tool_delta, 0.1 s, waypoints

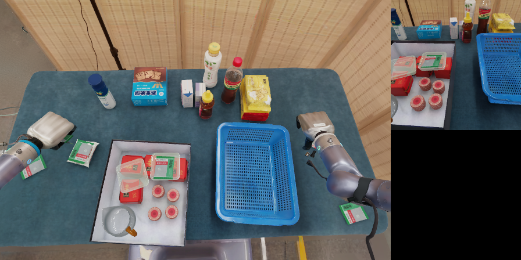R 379 702 302, -12 99 -4, -6 4 100, 69, tips -22 81 126, -36 138 136, -34 80 85, -48 80 71, -62 79 58. L -409 690 279, -16 98 7, 46 1 89, 1, tips -9 95 104, 8 107 136, 19 78 94, 34 77 79, 51 79 68. Camera 831, 2 91 42, 100 -2 0

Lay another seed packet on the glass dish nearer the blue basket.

R457504505498499515506t500501499i500499500 L500500500500500499499t500500501i500501501m500500500
